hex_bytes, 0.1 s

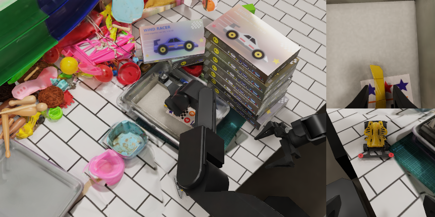R 300 1045 466, -80 57 -17, -22 0 98, 92. L 32 1115 672, -32 90 29, 68 0 74, 27. Camera 1151, 0 86 51, 100 0 0

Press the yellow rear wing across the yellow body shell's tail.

80080080080080080011A7ED7FE823800800800B9F
